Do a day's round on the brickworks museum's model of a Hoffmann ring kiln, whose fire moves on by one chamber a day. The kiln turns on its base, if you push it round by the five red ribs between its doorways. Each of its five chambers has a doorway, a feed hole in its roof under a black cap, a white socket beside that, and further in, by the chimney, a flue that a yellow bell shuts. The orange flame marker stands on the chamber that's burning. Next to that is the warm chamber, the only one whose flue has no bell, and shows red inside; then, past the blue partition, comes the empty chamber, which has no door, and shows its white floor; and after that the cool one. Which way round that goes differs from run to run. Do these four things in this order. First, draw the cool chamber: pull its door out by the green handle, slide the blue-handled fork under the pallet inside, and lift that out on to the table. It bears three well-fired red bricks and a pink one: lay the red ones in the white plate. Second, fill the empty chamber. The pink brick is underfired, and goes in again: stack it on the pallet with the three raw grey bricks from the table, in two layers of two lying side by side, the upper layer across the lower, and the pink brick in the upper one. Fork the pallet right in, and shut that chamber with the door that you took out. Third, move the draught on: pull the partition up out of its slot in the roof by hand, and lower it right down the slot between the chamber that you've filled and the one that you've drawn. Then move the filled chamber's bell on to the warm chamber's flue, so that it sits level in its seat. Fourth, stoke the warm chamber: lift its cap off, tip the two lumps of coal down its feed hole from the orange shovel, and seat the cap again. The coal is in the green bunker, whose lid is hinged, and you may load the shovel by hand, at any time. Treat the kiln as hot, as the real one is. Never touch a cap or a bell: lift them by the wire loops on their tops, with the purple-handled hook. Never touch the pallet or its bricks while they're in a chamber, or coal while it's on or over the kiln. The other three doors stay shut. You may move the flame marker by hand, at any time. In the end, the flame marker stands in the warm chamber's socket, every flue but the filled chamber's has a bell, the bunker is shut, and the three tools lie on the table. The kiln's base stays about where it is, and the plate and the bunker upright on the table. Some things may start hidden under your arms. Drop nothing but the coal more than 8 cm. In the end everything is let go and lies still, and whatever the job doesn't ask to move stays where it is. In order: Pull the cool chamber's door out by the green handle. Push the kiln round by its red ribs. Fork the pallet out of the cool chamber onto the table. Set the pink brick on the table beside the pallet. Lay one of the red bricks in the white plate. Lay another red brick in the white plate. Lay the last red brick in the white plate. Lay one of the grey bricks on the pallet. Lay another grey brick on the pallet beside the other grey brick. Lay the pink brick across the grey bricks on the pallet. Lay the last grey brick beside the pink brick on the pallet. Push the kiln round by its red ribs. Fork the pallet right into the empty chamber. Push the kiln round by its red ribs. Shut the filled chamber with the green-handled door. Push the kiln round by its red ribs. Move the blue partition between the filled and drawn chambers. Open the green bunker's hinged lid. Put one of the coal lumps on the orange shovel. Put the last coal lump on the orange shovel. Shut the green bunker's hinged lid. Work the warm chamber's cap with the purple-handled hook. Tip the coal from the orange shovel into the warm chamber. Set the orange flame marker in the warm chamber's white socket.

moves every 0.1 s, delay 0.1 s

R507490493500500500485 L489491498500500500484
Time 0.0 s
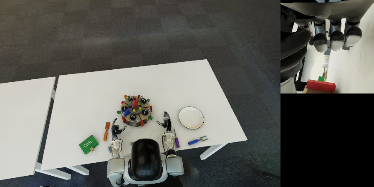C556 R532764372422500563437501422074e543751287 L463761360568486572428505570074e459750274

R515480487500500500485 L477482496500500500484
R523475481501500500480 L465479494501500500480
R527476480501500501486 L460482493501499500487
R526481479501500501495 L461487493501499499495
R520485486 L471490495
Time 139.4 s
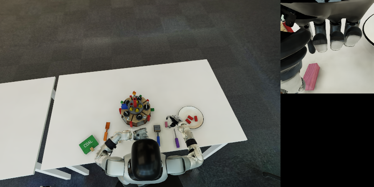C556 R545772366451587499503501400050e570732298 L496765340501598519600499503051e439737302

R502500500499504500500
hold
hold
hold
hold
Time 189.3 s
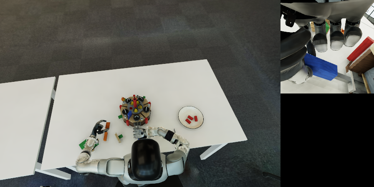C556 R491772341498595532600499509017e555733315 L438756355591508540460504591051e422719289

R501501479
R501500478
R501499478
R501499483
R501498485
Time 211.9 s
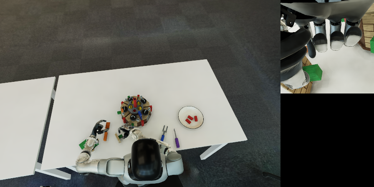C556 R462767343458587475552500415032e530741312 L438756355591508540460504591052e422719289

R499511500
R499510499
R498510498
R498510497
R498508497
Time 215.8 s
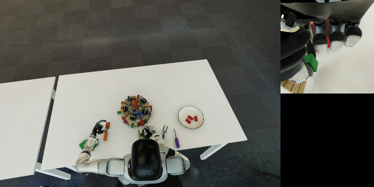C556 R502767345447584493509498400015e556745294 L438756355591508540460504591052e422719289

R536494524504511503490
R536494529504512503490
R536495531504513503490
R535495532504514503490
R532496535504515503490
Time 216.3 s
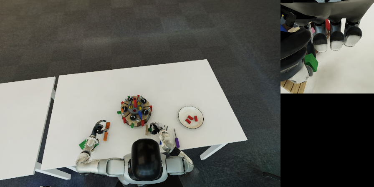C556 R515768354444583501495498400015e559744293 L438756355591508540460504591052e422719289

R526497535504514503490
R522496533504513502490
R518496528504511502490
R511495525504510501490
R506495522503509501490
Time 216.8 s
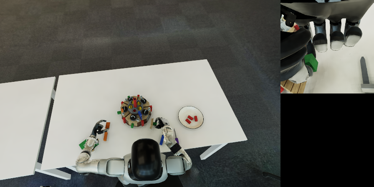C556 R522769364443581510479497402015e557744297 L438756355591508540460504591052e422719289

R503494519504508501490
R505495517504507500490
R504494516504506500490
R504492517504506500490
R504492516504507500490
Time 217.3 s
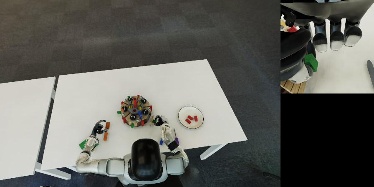C556 R521770369442580514471496404015e553745300 L438756355591508540460504591052e422719289

R504493515504506499490
R505493512505505499490
R505492510505503499490
R504492508505502499490
R504492507504502499490
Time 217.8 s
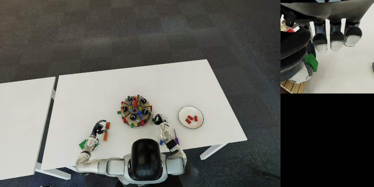C556 R521770371443580516468496405015e552745301 L438756355591508540460504591052e422719289

R504491507504502499490
R504491507504502499490
R503492506504501500490
R502494504503501500490
R500497503
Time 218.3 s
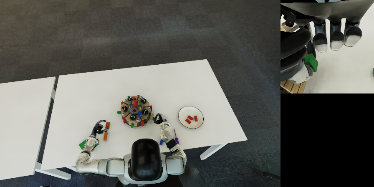C556 R522769372443580519467499406015e552745302 L438756355591508540460504591052e422719289

R500499501
hold
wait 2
R497500501499501500490
R494500502499503501490
R495501502
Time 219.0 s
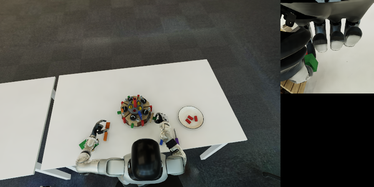C556 R521767373443580521465500406015e551745302 L438756355591508540460504591052e422719289

R497503500
R497503501
R493503503
R493504503
R496506503
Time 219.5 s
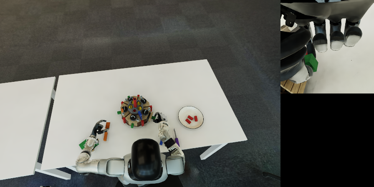C556 R519768374443579521463499407015e549745304 L438756355591508540460504591052e422719289

R498507503
R498506503
R498504502
R498504500
R495504497498503501490
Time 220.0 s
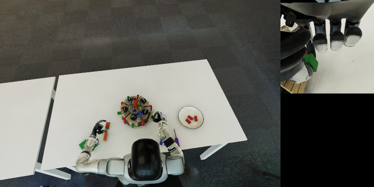C556 R520769376444580523463501407015e547745305 L438756355591508540460504591052e422719289

R493503496498507500490
R492503496497508498490
R491502495497508497490
R489502496496506496490
R489501496496505495490
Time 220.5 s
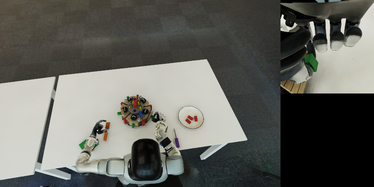C556 R517769375450582528452500413015e543745306 L438756355591508540460504591052e422719289

R491502497495503494490
R492501498496501494490
R492501499496499495490
R491501499496498496490
R492502498497498497490
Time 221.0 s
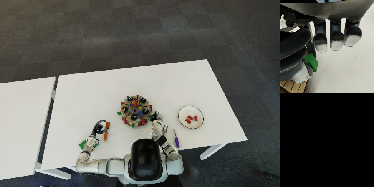C556 R516768376457586526449500414015e540744309 L438756355591508540460504591052e422719289

R493502498
R493502498
R493502498
R493502498
R493502498
R494502498
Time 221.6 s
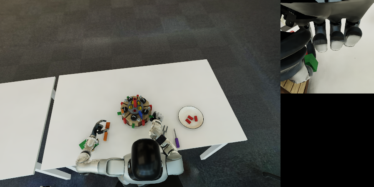C556 R516768376458587525448500415015e540743310 L438756355591508540460504591052e422719289

R494502498
R494502498
R494502498
R494502498
R494502498
R494502498
R496501499499497501490
R497501499499496501490
R499501500499495501490
R501500500499496501490
R502500500499496501490
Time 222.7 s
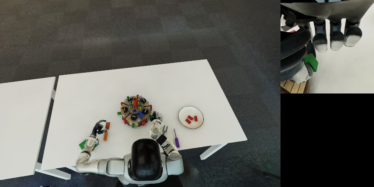C556 R516768376457587523452500412015e541743310 L438756355591508540460504591052e422719289

R503500500499497501490
R502500500
R502500500
R500500500
R499500501
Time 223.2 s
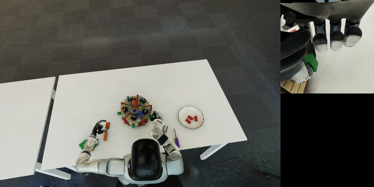C556 R516768376457587522455500411015e542742311 L438756355591508540460504591052e422719289

R498501502
R497501502
R498501501
R497501500
R498501500
R498501500
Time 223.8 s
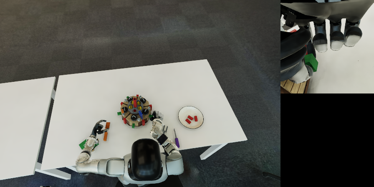C556 R516768377457588522454500411015e541742311 L438756355591508540460504591052e422719289

R498501500
R497501500
R497501500
R498501500
R498501500
R498501499
R498501499
R498501499
R498500500
R497501499500499501523
R498500500500499501523
R498500500500499500515
R505501500
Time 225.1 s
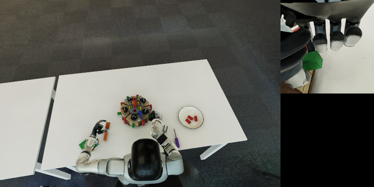C556 R514768377455587521456499410030e541742311 L438756355591508540460504591052e422719289

R505500500
R504500500
R503500500
hold
hold
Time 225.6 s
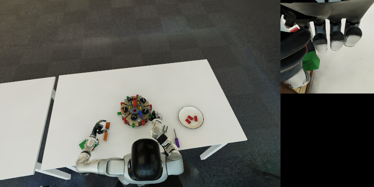C556 R515769377456587521455499411030e541742311 L438756355591508540460504591052e422717287

L507499486499495501495
L514497473498490502495
L524497463497489503500
R504493498 L533500468498488502492
R509486496 L538502472498486503493
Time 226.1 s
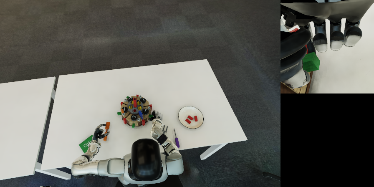C556 R515768377456587521455499411030e542742311 L442755345583514554445504584047e420712284

R510484495 L534504478498488503500
R511482495502501505500 L535506488497487504493
R513481495503501509500 L538510497496484505493
R511484497503502508500 L531509499496489504500
R516488499504502512500 L523509509496491505500
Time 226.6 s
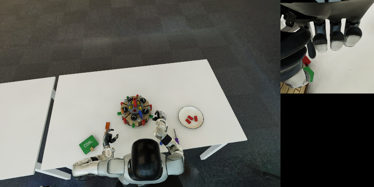C556 R522761375452585524454499411030e548742308 L457757342568519571428504569038e422717285

R523494499505502515500 L518510521497489505500
R525495500506502515500 L519510523497489503500
R529491504508502516500 L510510523496491504500
R535492504508503517500 L504509525497492504500
R534494503507503515500 L504507523498494503500e515518511
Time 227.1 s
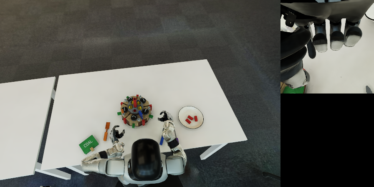C556 R533760374437571531451495413030e553745300 L463761353557524579419502558038e427728292

R535493504507503516500 L504507521498495502500e515517509
R538495503507503517500 L506506522499497502500
R534496502506503515500 L506503519
R521496501504502510500 L507505517
R508497501502501505500 L508505517
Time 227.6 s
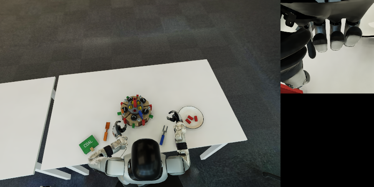C556 R546759375426555539449493414030e557745295 L465764363552527581416501554038e434734298

R504499500 L509504516
R503500499 L508504513e512509505
R502499499 L506501508e509508501
R502499499 L504497505
L502496502
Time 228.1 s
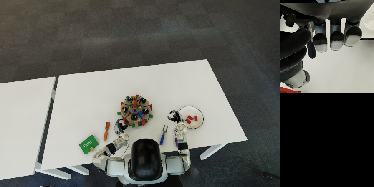C556 R547759375426554540449492414030e557745295 L467766367551528581415502553038e437736300

L504497500
L496497508502505500500
L487496517502509500500
L479496525502511500500
L481496526502512499500
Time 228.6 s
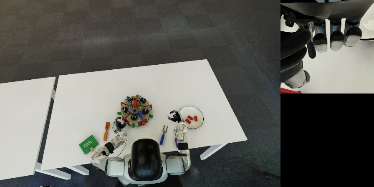C556 R547759375425553540449492415030e557745295 L462766372560528575421502562038e435734301

L486496520502507500500
L489495518502506500500
L491495518502506500500
L490495519502506500500
L492495516502505501500
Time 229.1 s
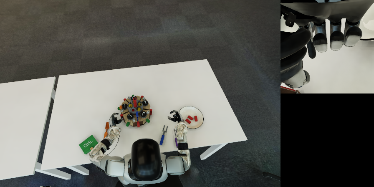C556 R547759375425553540449492415030e557745295 L457766378567527569427503569038e434731303

L494495514502504501500
L496495512502503500500
L497495511502503500500
L497495511502503500500
L497495511502503501500
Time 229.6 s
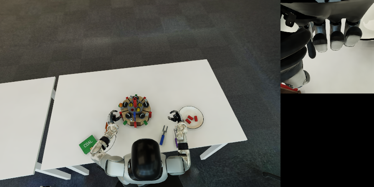C556 R547759375425553540449492415030e557745295 L455766382570527566431503572038e435731306

L497495511502503501500
L498495508
L499495505
L501496503
L501496503
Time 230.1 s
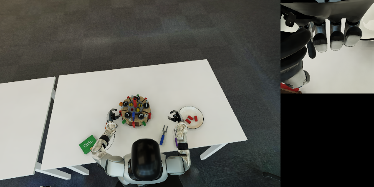C556 R547759375425553540449492415030e557745295 L454766384572527564433503574038e436731307

L501495503
L501495503
L502496502
L501496502
L501497501
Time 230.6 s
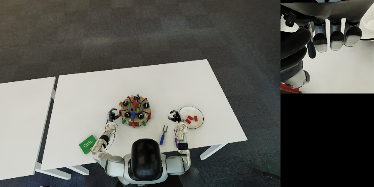C556 R547759375425553540449492415030e557745295 L454766385572527564433502574038e436730307

L501498501
hold
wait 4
L488495493
L476490486
L477492483502504503500
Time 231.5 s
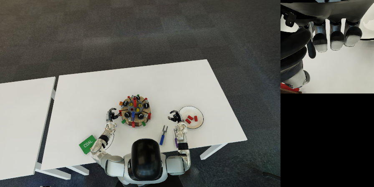C556 R547759375425553540449492415030e557745295 L450763383571527565433499574038e434729306

L482495486503508506500
L489497488506512511500
L488499488507513515500
L491501487507514516500
L493500487507514516500
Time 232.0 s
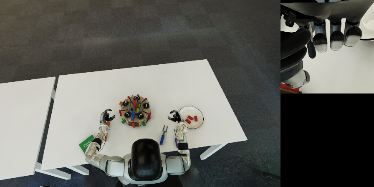C556 R547759375425553540449492415030e557745295 L445760379577532555448482583038e429726302

L494499487507514516500
L496499487507514516500
L497498487507513517500
L499497488507513517500
L501495488507513517500
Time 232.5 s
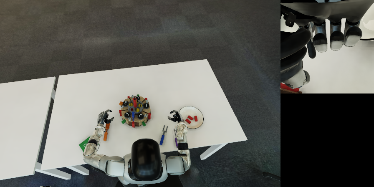C556 R547759375425553540449492415030e557745295 L445757374579544542474461588038e428723301

L502495489507513516500
L503494489507513516500
L506494490508513516500
L506493490508512517500
L510493490508513516500
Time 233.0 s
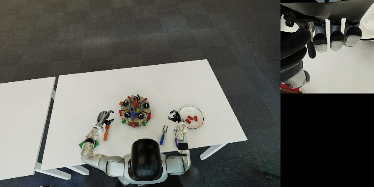C556 R547759375425553540449492415030e557745295 L448753370574559532505447584038e426719301

L510492491508513516500
L511493491507513516500
L512492492507513516500
L513492493508513516500
L514493494508513515500
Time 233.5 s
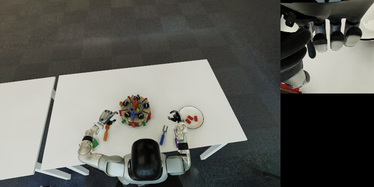C556 R547759375425553540449492415030e557745295 L455748366565572524538442572037e424714301

L514493494508512515500
L514493495508512516500
L515493496508512516500
L515493498508512516500
L515494498508512515500
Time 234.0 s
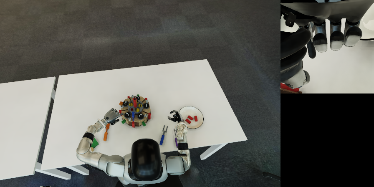C556 R547759375425553540449492415031e557745295 L463743364550584521568447551037e424709302

L514494499508512515500
L515495499508512515500
L516496499508513515500
L517498500508513515500
L516499502508513515500
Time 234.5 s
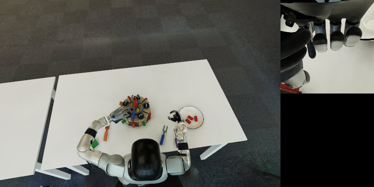C556 R547759375425553540449492415031e557745295 L470740364535591524586459529037e426706306

L516499502508513515500
L515501503508512515500
L514501505508512515500
L508502504505507510500
L506504504504506509500
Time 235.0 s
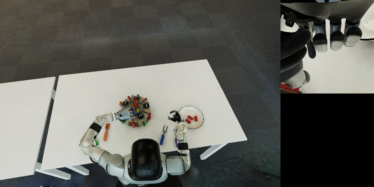C556 R547759375425553540449492415031e557745295 L478740365519594529598479503037e429705312

L505503506504506508500
L508502506505507508500
L503502505503503505500
L502502505503503504500
L504501506503504505500
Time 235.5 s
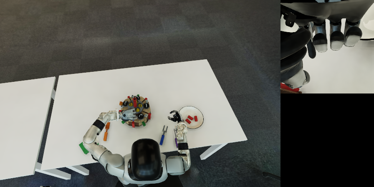C556 R547759375425553540449492415031e557745295 L480741366512594533599489494037e432704315

L505502507504505506500
L505503507504505506500
L503502505503503504500
L501500504
L500499503
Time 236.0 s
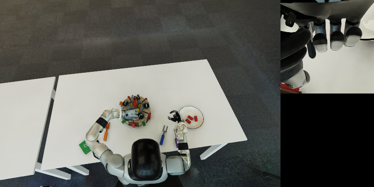C556 R547759375425553540449492415031e557745295 L482742367506593537599499485037e435703318

L500499503
L501498503
L501498503
L501498502
L501498501
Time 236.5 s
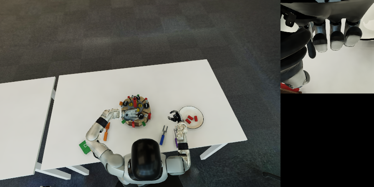C556 R547759375425553540449492415031e557745295 L482742368506593537599499486037e435703318

L502498501
L501499500
hold
hold
hold
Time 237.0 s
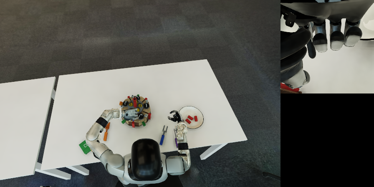C556 R547759375425553540449492415031e557745295 L482742368507593537599498487037e435703318

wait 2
L500505501
L500509502
L500511503
L499511502
L499511502
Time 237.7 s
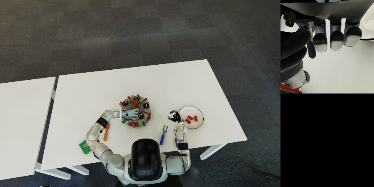C556 R547759375425553540449492415031e557745295 L482744369508593537599497487037e435704319

L500510502
L500508501
L499507501
L499507500
L499506500
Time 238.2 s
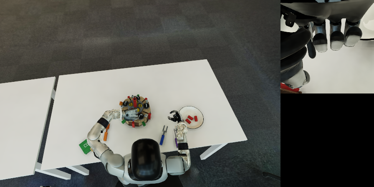C556 R547759375425553540449492415031e557745295 L482746369508593537599497487037e436706319

L500504500
L500503499499501501464
L500503499499501501464
L500502499500500501491
L500502499500500501490
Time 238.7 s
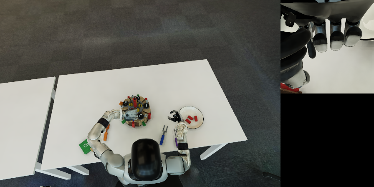C556 R547759375425553540449492415031e557745295 L482747369508593537599497487013e436705319

L500501500500500501490
L499502500
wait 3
L500497500
L501493500500500501490
L501484500
L500476500
L500467501
L500465501
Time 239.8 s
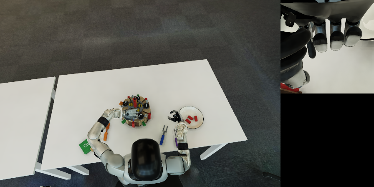C556 R547759375425553540449492415031e557745295 L482740369504593537599501486013e437702320

L500464501
L501464500
L502462499500499498490
L502461498500498498490
L506465497500493497490
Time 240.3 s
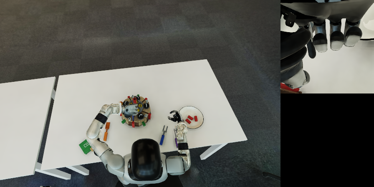C556 R547759375425553540449492415031e557745295 L482728369503593537599502488013e437696319

L510471497499489497490
L517476496500484496490
L522479496500481496490
L524485498500478495490
L522491501499477496490
